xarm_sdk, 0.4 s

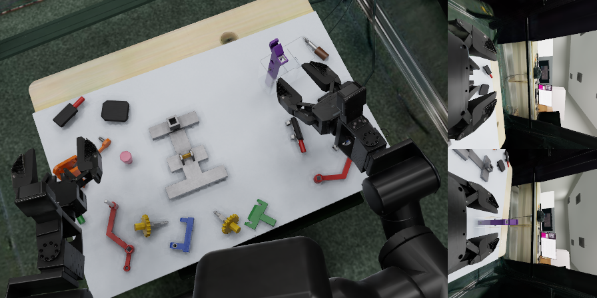R 470 -278 154, 95 16 -28, 17 -99 0, 57. L 485 234 240, 95 -13 -28, -14 -99 1, 82. Camera 131 40 1046, 25 -12 -96, -39 -92 1
right.set_servo_cartesian([469.6, -278.1, 153.5, -179.9, -73.9, 9.6])
right.set_gripper_position(584)
left.set_servo_cartesian([485.1, 234.3, 239.6, 178.7, -73.9, -6.5])
left.set_gripper_position(850)

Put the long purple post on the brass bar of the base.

right.set_servo_cartesian([476.4, -274.5, 155.8, -180.9, -75.3, 10.7])
right.set_gripper_position(578)
